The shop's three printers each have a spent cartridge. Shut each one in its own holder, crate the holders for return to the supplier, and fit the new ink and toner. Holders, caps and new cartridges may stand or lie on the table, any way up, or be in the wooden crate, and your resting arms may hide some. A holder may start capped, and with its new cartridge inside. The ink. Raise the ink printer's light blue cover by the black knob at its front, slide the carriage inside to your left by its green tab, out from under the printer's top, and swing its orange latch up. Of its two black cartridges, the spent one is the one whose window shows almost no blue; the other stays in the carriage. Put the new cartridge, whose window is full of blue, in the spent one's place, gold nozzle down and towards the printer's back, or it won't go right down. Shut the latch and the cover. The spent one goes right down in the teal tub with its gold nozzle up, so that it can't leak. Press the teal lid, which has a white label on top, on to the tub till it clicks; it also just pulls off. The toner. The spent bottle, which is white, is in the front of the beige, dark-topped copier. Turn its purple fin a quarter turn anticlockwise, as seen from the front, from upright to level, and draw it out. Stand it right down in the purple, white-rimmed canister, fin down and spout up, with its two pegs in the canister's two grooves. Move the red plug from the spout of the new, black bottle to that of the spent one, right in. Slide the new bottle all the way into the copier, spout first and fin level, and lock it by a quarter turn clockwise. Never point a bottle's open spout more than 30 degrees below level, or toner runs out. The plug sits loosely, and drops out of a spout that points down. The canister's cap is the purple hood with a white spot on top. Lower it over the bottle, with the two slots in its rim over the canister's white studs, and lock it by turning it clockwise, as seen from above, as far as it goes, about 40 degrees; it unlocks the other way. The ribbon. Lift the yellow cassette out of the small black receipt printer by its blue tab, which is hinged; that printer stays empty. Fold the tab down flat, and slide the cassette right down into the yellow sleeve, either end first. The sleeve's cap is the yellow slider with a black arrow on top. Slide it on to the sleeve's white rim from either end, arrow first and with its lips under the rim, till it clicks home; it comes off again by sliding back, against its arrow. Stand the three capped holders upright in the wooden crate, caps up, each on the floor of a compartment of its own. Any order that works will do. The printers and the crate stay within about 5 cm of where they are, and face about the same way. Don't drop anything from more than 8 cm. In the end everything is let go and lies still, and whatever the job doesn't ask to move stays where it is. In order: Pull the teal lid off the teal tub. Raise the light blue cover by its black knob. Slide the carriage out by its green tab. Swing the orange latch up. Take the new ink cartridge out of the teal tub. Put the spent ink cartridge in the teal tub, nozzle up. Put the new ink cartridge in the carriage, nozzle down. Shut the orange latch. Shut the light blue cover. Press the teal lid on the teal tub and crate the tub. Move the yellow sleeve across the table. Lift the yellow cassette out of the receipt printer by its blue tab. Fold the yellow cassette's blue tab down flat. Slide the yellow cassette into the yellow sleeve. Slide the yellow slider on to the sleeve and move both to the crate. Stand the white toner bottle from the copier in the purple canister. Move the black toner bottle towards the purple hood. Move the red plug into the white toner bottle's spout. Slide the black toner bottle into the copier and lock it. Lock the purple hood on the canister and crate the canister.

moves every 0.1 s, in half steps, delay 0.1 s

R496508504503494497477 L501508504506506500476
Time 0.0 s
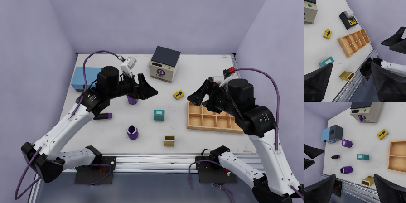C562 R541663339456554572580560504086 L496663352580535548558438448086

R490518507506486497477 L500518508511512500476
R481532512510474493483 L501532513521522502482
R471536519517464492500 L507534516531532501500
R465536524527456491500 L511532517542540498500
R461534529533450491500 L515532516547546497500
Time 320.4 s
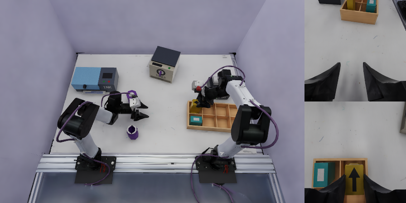C562 R556717362429570509511498599038 L492725355597521510510499401051

hold
R500500500500500500528
R500500500500500500528
R500500500500500500527
hold
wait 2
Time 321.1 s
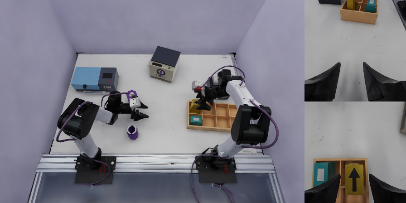C562 R556717362429570509511498599065 L492725355597521510510499401051

R507486499 L508496506504496504500
R514472498 L515492513508492509500
R524456496500502500500 L523484525515486516500
R531444498 L532472533522482520500
R550456497500512500500 L535456546530476526500
R564470498497520500500 L532448558536472529500
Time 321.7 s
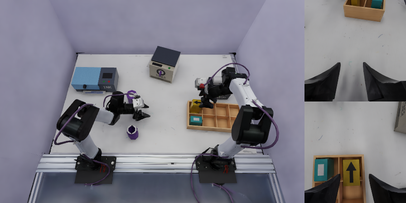C562 R559713364429570512513497599065 L494726357595527517516505402051

R579492497496528501500 L524450557534468534500
R585502500497534500500 L518456554533466535500
R559502502500524500500 L509468541523474528500
R530502499500512500500 L509466541525474526500
R503502494 L510460546526472528500
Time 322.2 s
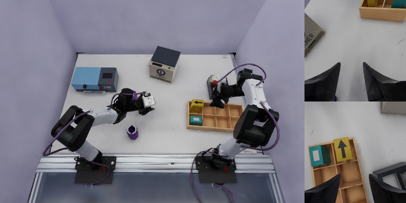C562 R574711364432570524531498595065 L499720364585538537528527408051

R496502496 L520446550533470529505
R495502494 L525432553537468531505
R495502494 L521432557539466529500
R496502496 L515436557537464531500
R497500497 L512448557536464532500
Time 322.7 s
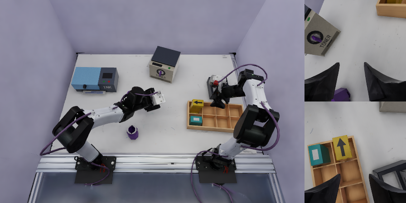C562 R575712364433570524532498595065 L503714371571544556534548419055

L514460556534462536500
L514472553534464536500
L514476553536464535500
L514482553537464534500
L517484553539464532500
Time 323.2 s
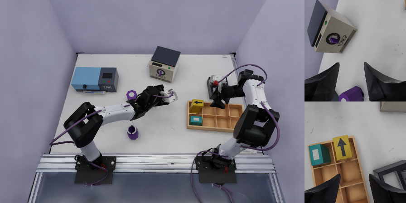C562 R575712364433570524532499595065 L507712380549545575534569436055

L521482554540464528500
L525474553543464525500
L527468555546464523500
L528466553546466523500
L528466550547466521500
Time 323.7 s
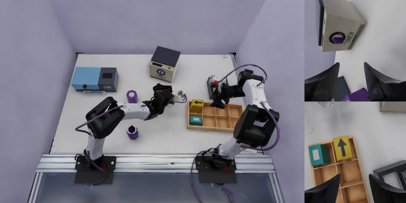C562 R575712364432570523531499595065 L511718389525539589524586456055

L528466548546466523500
L531466545546466523500
L534464542546466523500
L524466543545466521500
L514472541542464521500
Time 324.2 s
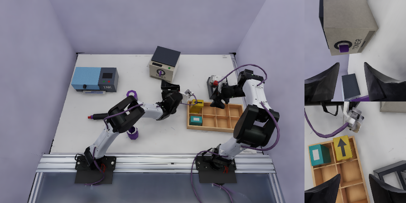C562 R575712364432570524531498595065 L516721399504520598511597480055

L506468527532472514500
L495464527524476508500
L485460525518482502500
L486456529516486496500
L486468529514488495500
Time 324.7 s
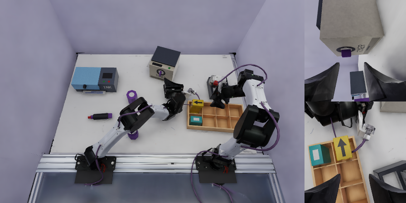C562 R575712364432570524531498595065 L517721404490504599500600495055

L488480525510490496500
L494484522509492497500
L497484520509494497500
L498482521509494495500
L498480518509494495500
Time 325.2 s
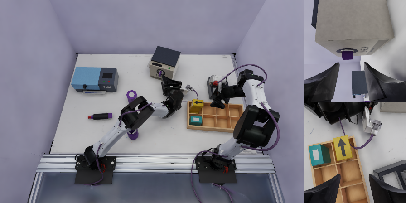C562 R575712364432570524531498595065 L514722408486502599497600498055

L501480513507496493500
L500480508506496495500
L503480506506498492500
L504480504506498492500
L504480504506498492500
